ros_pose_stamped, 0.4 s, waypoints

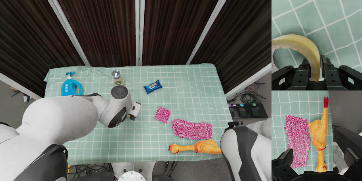R 288 -410 238, 0 0 -100, -100 -5 0, 85. L 436 59 28, 0 0 -100, -95 31 1, 15. Camera 198 -37 890, 42 5 -90, 8 -100 -2
right_pose: {position: {x: 0.2882, y: -0.4103, z: 0.2382}, orientation: {x: -0.723, y: 0.690, z: -0.002, w: 0.000}}
right_gripper: {position: 0.0849}
left_pose: {position: {x: 0.4362, y: 0.0586, z: 0.0277}, orientation: {x: 0.588, y: -0.809, z: -0.002, w: 0.001}}
left_gripper: {position: 0.0153}

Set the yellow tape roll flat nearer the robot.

right_pose: {position: {x: 0.2884, y: -0.4103, z: 0.2384}, orientation: {x: -0.724, y: 0.690, z: -0.001, w: 0.000}}
right_gripper: {position: 0.0850}
left_pose: {position: {x: 0.4268, y: 0.0571, z: 0.0623}, orientation: {x: 0.588, y: -0.809, z: -0.002, w: 0.001}}
left_gripper: {position: 0.0000}
